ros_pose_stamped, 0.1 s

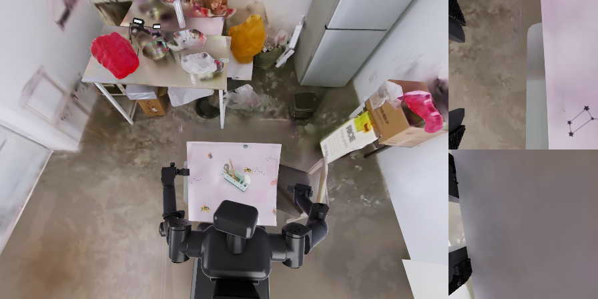R 355 -609 394, 10 -51 -86, 95 -22 23, 51. L 453 465 528, 24 20 -95, -96 -6 -26, 82. Camera 30 36 1889, 43 3 -90, 4 -100 -1
right_pose: {position: {x: 0.3553, y: -0.6094, z: 0.3937}, orientation: {x: 0.770, y: 0.578, z: -0.119, w: 0.241}}
right_gripper: {position: 0.0509}
left_pose: {position: {x: 0.4527, y: 0.4652, z: 0.5277}, orientation: {x: -0.727, y: 0.668, z: -0.023, w: 0.156}}
left_gripper: {position: 0.0824}

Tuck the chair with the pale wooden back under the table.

right_pose: {position: {x: 0.3756, y: -0.5657, z: 0.3860}, orientation: {x: 0.764, y: 0.597, z: -0.098, w: 0.224}}
right_gripper: {position: 0.0506}
left_pose: {position: {x: 0.4530, y: 0.4652, z: 0.5280}, orientation: {x: -0.727, y: 0.668, z: -0.023, w: 0.156}}
